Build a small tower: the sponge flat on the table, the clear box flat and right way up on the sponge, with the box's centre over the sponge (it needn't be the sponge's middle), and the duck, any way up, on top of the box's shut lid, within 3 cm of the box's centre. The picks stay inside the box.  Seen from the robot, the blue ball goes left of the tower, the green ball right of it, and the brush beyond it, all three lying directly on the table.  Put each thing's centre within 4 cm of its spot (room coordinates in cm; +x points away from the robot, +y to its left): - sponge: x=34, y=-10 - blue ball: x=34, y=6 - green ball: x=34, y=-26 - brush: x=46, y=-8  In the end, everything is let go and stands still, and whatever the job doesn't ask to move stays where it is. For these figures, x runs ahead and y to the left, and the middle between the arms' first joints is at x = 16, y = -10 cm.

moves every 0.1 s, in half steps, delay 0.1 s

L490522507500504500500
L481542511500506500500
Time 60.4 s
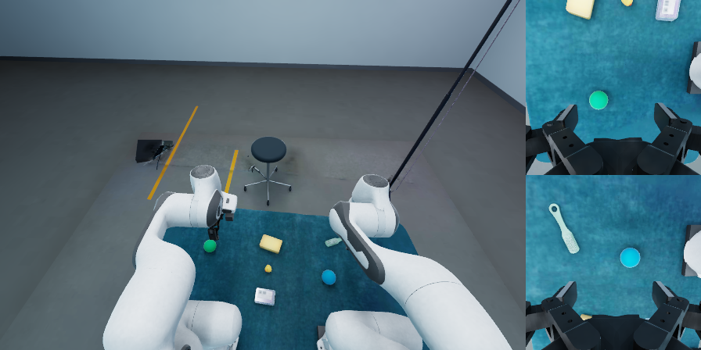C548 R585707352501600495493495400085e578619237 L458704361500600499495499400085e453619244

L462582523500512500500
L444618528500518500500
L432646533498522500500
L428660533498524500500
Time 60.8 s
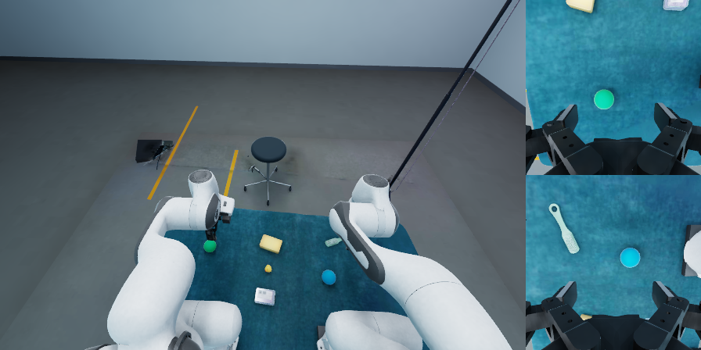C548 R585707352501600495493495400085e578619237 L453713364500600501490501400085e453617249

L428666535496524500500
L428666537496526500500
L430664537496526500500
L432664537496526500500
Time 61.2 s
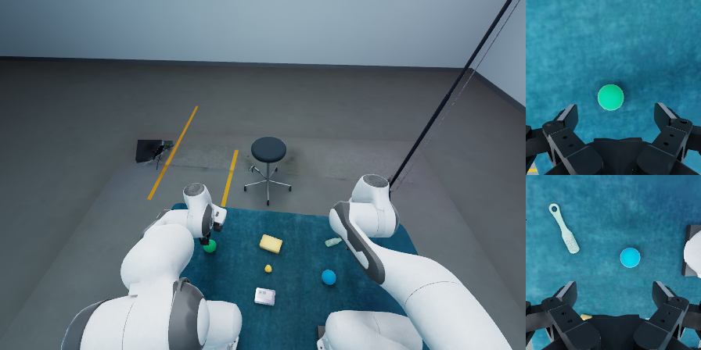C548 R585707352501600495493495400085e578619237 L444735370501600502479502402085e452612268

L446646528496520502500
L462628523496514502500
L479584518496508500500
L489548515
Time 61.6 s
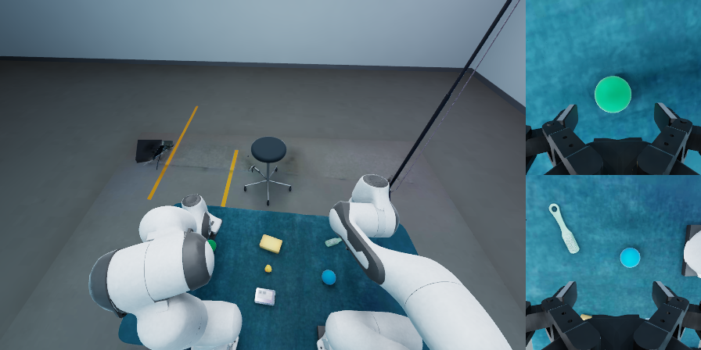C548 R585707352501600495493495400085e578619237 L436755372501600501471501404085e450612290

L495520512
L499506512
L501502508
L502504504
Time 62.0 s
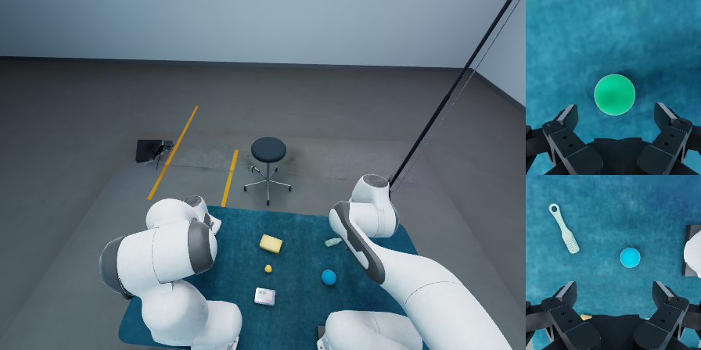C548 R585707352501600495493495400085e578619237 L435759374500600500470500405085e450613297

L502506502
L502506500
L500504500
hold
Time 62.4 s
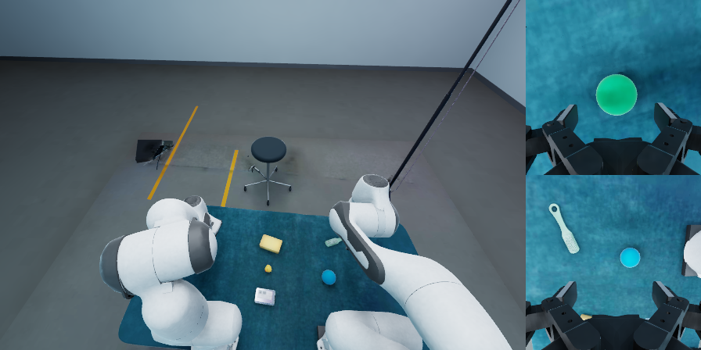C548 R585707352501600495493495400085e578619237 L435759374501600500469500405085e450613297

hold
hold
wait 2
L502528494
L503556490
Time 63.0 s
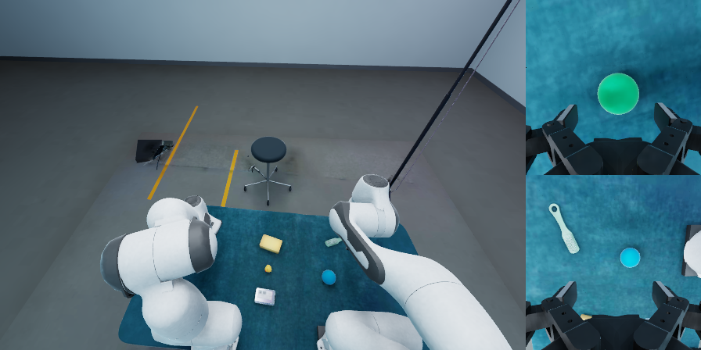C548 R585707352501600495493495400085e578619237 L435760374501600500469500405085e450613299

L503580488
L505594486
L505582488
L508566493
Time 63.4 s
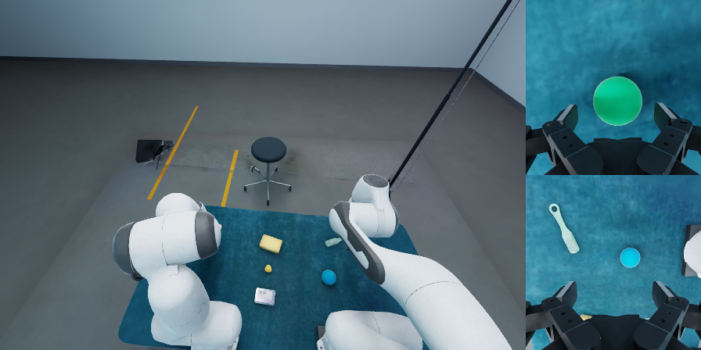C548 R585707352501600495493495400085e578619237 L435769373501600500470501405085e451616307

L506544500
L504528504
L502514506
L502506504
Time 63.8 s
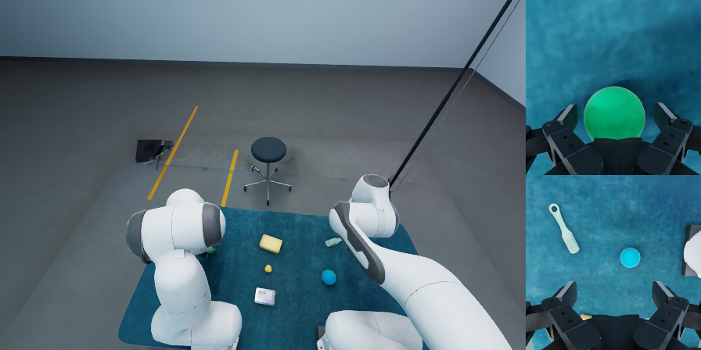C548 R585707352501600495493495400085e578619237 L435776372500600499469499405085e452619315

L502498504502500498460
L502494502502500498460
L504494500502500498460
L504494500500500498460
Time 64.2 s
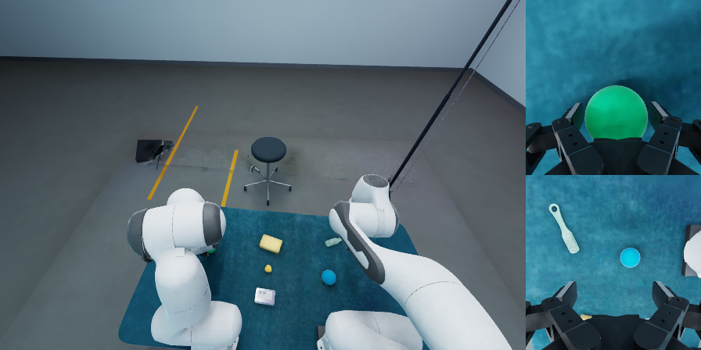C548 R585707352501600495493495400085e578619237 L435777373500600500469500405068e452620316

L504464500500500498460
L504434500500500498460
L506396498500500498460
L508366493500498498460
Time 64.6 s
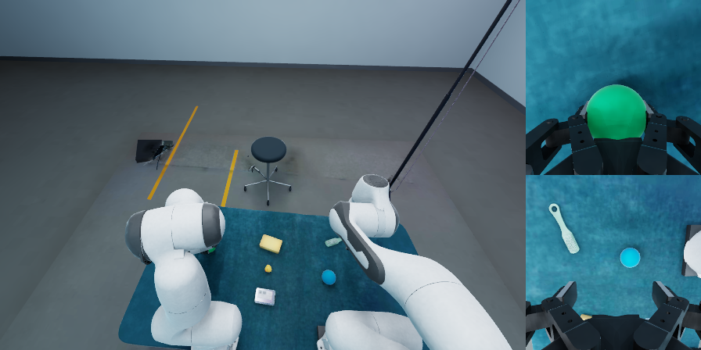C548 R585707352501600495493495400085e578619237 L435774374500600500468500405049e452618313

L511386489500496498460
L511418485
L510456477
L510482473
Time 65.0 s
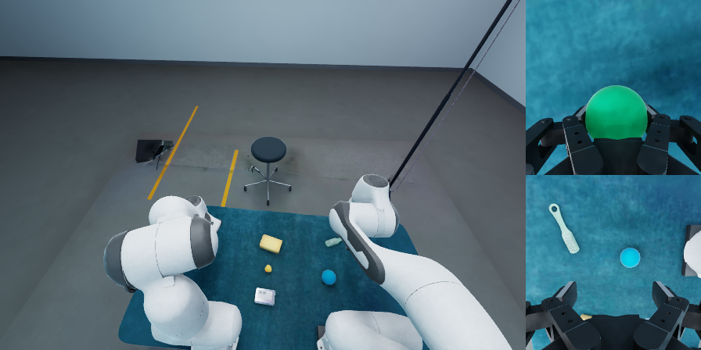C548 R585707352501600495493495400085e578619237 L435760376501600501468502405048e450613300

L508494473
L506494477
L505492484
L503490490
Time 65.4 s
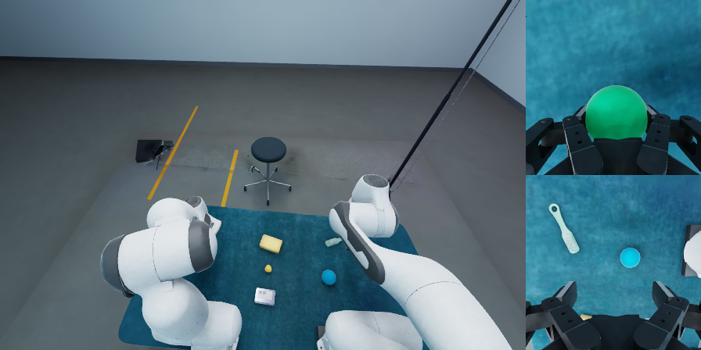C548 R585707352501600495493495400085e578619237 L435760374501600500469500405048e450613297

L502490496
L500494498
hold
hold
